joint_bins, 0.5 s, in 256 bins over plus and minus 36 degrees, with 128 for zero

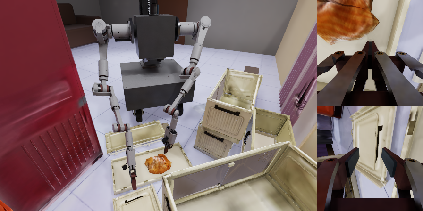R joints 132 -84 -111 -38 2 31 104, 764 -295 87, 75 -3 -66, -66 -8 -75, 45. L joints -126 -115 150 -23 -28 53 28, 538 -51 27, 5 -20 -98, -97 -25 0, 0. Camera 1217 -275 906, -80 20 -56, 25 97 0

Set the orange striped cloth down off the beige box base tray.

126 130 129 121 133 138 123 148 127 127 128 130 128 127 129 0
